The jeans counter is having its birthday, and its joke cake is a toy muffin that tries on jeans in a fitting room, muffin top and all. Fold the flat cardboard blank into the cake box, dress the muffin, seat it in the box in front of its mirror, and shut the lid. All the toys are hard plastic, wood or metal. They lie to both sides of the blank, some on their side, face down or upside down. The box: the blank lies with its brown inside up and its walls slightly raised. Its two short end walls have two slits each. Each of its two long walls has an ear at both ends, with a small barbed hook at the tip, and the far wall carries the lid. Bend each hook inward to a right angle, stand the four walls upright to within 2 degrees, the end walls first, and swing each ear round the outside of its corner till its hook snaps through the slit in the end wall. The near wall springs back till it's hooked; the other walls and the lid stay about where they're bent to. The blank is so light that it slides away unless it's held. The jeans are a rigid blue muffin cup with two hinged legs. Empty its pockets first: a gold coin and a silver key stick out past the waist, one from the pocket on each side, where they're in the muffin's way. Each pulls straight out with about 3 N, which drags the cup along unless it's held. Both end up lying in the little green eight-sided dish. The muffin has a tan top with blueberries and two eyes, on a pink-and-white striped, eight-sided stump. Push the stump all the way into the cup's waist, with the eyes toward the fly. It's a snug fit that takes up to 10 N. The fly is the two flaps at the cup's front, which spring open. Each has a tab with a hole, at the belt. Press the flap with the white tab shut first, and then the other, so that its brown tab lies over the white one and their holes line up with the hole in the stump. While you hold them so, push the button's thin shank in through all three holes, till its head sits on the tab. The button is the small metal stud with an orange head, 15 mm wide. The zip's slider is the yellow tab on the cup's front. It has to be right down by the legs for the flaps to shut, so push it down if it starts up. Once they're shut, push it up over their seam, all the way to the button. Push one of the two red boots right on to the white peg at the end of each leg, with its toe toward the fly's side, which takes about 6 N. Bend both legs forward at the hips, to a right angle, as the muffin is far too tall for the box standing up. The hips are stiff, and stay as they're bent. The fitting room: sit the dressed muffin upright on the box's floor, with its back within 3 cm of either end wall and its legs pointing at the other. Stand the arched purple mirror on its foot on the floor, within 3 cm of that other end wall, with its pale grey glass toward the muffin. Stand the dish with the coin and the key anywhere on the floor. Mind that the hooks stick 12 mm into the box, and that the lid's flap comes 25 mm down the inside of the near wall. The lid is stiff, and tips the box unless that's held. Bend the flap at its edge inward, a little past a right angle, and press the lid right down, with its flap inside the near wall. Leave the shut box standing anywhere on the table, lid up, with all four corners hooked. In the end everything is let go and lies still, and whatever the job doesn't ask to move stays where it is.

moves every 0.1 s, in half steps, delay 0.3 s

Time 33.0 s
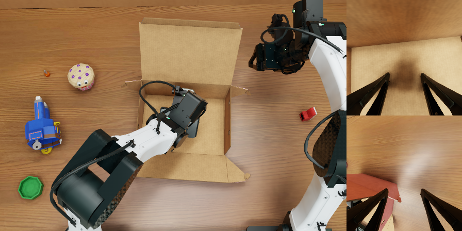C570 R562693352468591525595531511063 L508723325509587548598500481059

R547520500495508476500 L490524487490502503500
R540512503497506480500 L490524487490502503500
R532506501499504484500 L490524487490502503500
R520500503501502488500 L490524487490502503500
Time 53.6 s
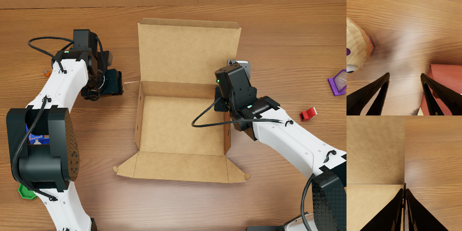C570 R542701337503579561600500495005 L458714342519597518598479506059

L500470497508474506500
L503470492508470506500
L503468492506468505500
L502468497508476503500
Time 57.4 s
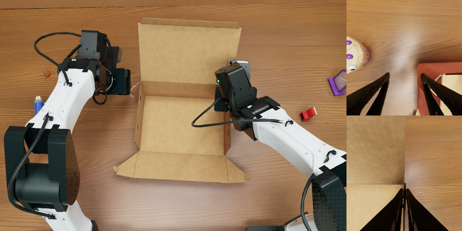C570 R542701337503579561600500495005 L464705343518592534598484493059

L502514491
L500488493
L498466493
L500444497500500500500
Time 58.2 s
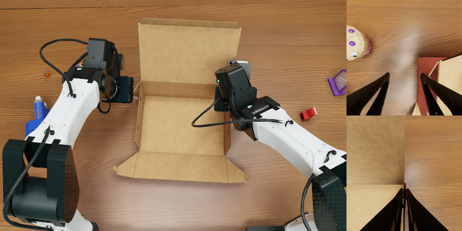C570 R542701337503579561600500495005 L465703338513593533599489494059

L541496498537492517500
L517506498522490514500
L495504496508490509500
L483498502504490505500
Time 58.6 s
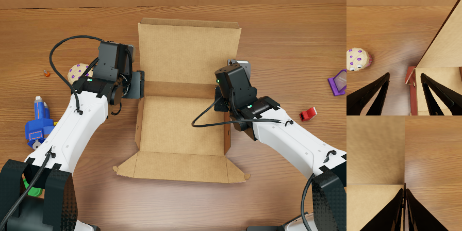C570 R542701337503579561600500495005 L474694342511583555599494489059

L486494505503494502500
L491512506
L494526505
L493530502
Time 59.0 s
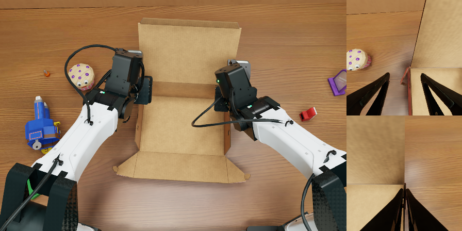C570 R542701337503579561600500495005 L476695341506580560600499491059

L496536499
L497538500
L497544500493498502500
L497542500493498502500
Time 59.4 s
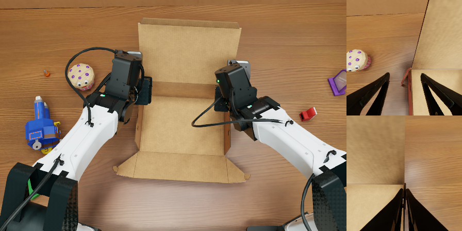C570 R542701337503579561600500495005 L476696341506578562600498492059

L503536500493498502500
L508530499493498502500
L508526499493498502500
L510524500493500502500
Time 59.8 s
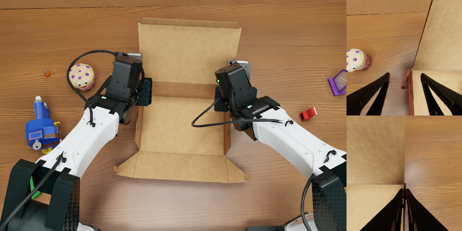C570 R542701337503579561600500495005 L476698341506578563600498493059

L512522501493500502500
L510522503495500504500
L508520503
L502518504
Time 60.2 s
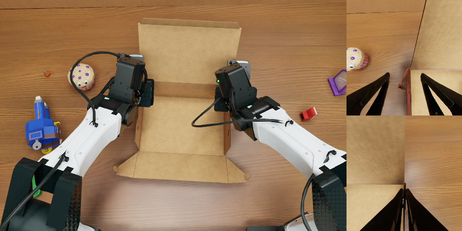C570 R542701337503579561600500495005 L477699341506578562600498493059

L499518504
L502518504
L502512504
L501502506
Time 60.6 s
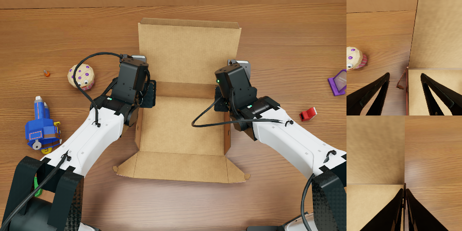C570 R542701337503579561600500495005 L478700341505578562600499493059

L502496507
L502494507
L501494506
L500494503
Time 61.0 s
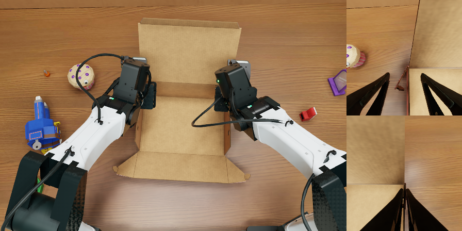C570 R542701337503579561600500495005 L478703340504580560600500493059

hold
hold
hold
hold
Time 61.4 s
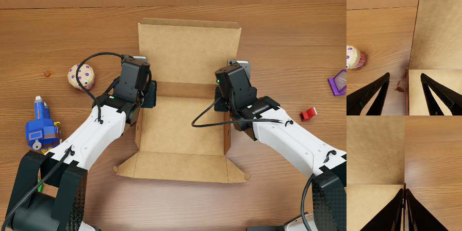C570 R542701337503579561600500495005 L478702341504579561600500493059

L506498499500500500495
L511496498500500500495
L511496498500500500490
L506498499499498502490
L501500498499498502490
L500502500500498500490
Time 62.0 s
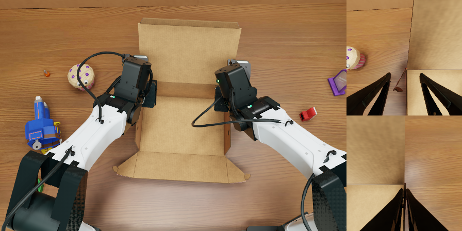C570 R542701337503579561600500495005 L479701341504579561600500493053

L501504498500500500490
L501504498500500500490
L501504498500500500490
L504504498498502499490
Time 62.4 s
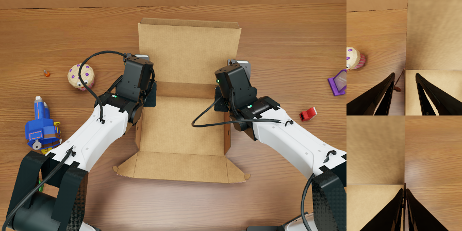C570 R542701337503579561600500495005 L480701341504579561600500493037

L505506496497502498490
L508506496498504496490
L510506497498504496490
L511506496496504495492
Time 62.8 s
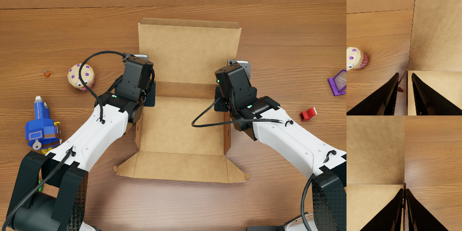C570 R542701337503579561600500495005 L478701342501579562600503495022

L508506496498504496493
L505504496498502499495
L502506497498502499495
L500504497499500502495
